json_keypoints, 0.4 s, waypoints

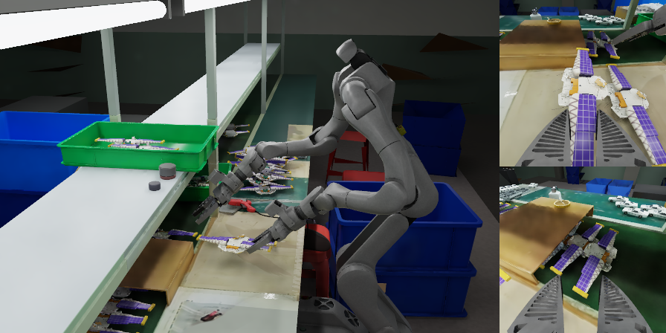R 600 -54 100, 67 34 -66, 42 -91 -4, 70. L 341 121 79, 74 -9 -67, -11 -99 2, 48. Camera 104 1778 1013, 14 -93 -34, -99 -15 0
{"right": {"points": [519.1, -94.4, 178.8, 581.0, -13.2, 101.4, 618.5, -94.5, 97.9]}, "left": {"points": [252.5, 132.5, 159.1, 337.1, 87.5, 79.3, 344.6, 155.1, 78.1]}}

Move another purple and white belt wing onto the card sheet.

{"right": {"points": [543.3, -67.1, 162.4, 620.6, -0.8, 84.6, 638.5, -88.8, 79.4]}, "left": {"points": [249.1, 113.9, 147.7, 334.2, 99.8, 63.4, 334.0, 125.0, 62.8]}}
